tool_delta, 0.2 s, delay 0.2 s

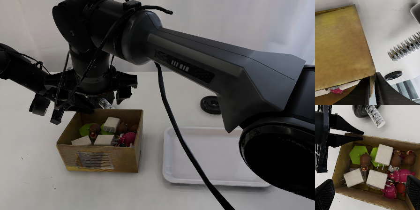R -137 261 374, -21 86 46, 97 13 21, 89. L -198 362 467, 66 73 17, 6 -27 96, 6. Camera 457, -1 60 80, 100 1 0

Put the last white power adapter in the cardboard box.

R500500500500500500501 L500500500500500500514
